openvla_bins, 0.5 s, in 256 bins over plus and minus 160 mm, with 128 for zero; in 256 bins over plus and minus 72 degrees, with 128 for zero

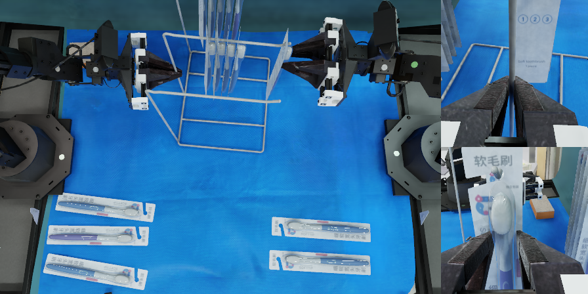R 120 -157 585, -100 -8 3, 9 -96 26, 18. L -92 -157 688, 98 -3 20, 7 97 -21, 2. Camera 768, 1 -24 -97

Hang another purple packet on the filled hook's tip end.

118 128 133 128 128 128 20 128 128 128 128 128 128 0
